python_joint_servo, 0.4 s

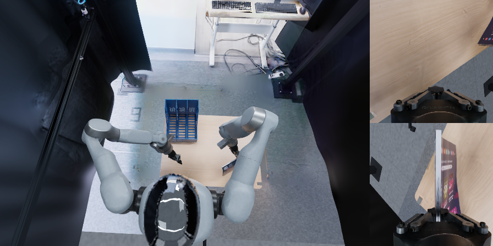R joints 39 74 -142 97 36 -9 -51, 264 -392 210, -42 -43 -80, 71 39 -59, 8. L joints -11 -52 98 -104 -140 32 -13, 220 5 180, -34 -48 -81, -26 -78 57, 0. Camera 44 -26 1456, 35 2 -94, 5 -100 0
right.servo_j([0.687, 1.293, -2.480, 1.700, 0.633, -0.166, -0.896])
right.gripper.move(0.008)
left.servo_j([-0.197, -0.902, 1.716, -1.813, -2.447, 0.556, -0.227])
left.gripper.move(0.000)

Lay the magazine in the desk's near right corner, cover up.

right.servo_j([0.700, 1.271, -2.554, 1.850, 0.318, -0.210, -0.779])
right.gripper.move(0.000)
